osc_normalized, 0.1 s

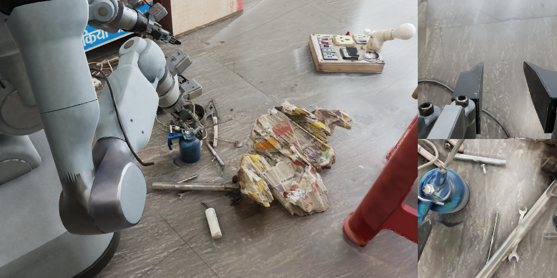R 299 -138 190, 38 0 -93, 5 -100 2, 90. L 479 215 213, 77 -4 -64, -5 -100 0, 31. Camera -138 -844 1008, 40 57 -72, 81 -58 -1

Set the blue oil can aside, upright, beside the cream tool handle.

[0.014, 0.091, -0.052, -0.002, 0.020, -0.101, -0.77, 0.000, -0.001, 0.003, 0.000, 0.000, 0.000, 0.41]
